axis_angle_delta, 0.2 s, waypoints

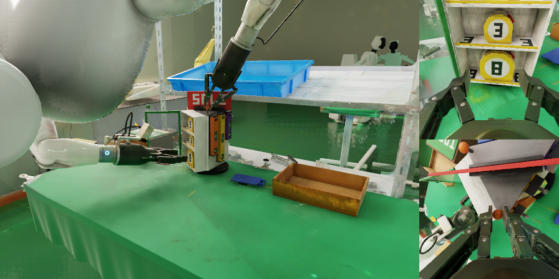R 400 -32 254, 4 51 -86, 38 -80 -46, 16. L 362 62 69, 87 -45 -21, -45 -89 1, 72. Camera -435 -534 422, 82 49 -28, 51 -86 0

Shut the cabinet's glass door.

right position: 0.0 0.0 0.0; gripper: 1.5
left position: -1.9 1.7 1.5; rotation: 0.21 -0.48 -0.85 5.5; gripper: 3.3
